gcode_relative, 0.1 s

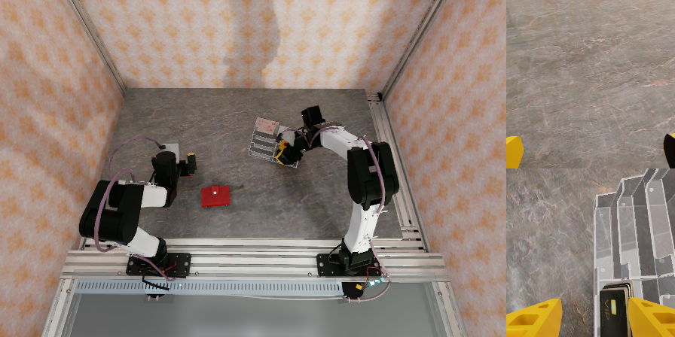R 388 -98 71, 14 66 -74, 95 -29 -8, 45. L 372 289 65, 88 9 -47, 8 -100 -3, 93. Camera -165 1 938, 49 0 -87, 1 -100 0

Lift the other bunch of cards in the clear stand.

T1 G91 G1 X-0.3 Y0.0 Z-1.3 A0.1 B-0.1 C0.0 S45.2
